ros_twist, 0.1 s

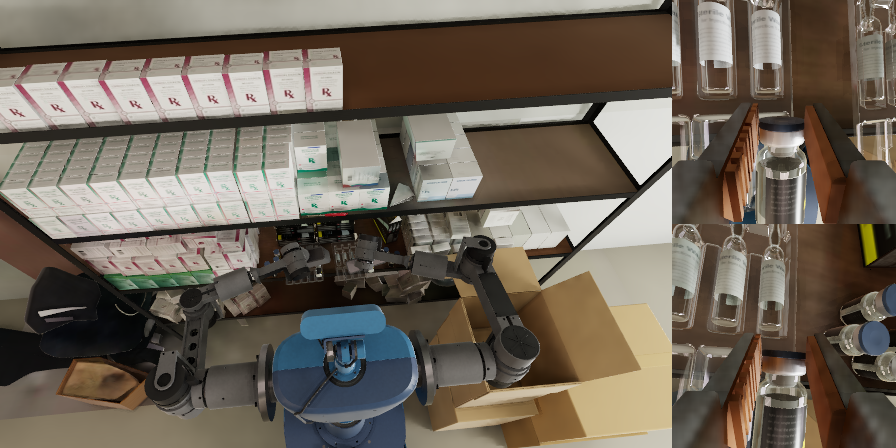R 461 -138 75, 51 -17 -84, 13 -96 27, 19. L 463 57 75, 30 -24 -92, 3 -96 26, 19. Camera -175 25 1278, 56 -4 -83, -9 -100 -1

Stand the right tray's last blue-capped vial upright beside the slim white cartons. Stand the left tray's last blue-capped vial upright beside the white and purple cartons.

right_twist: {linear: {x: 0.008, y: -0.025, z: 0.020}, angular: {x: -0.04, y: -0.36, z: 0.00}}
right_gripper: {position: 0.015}
left_twist: {linear: {x: 0.001, y: 0.051, z: 0.030}, angular: {x: 0.09, y: -0.27, z: 0.00}}
left_gripper: {position: 0.015}
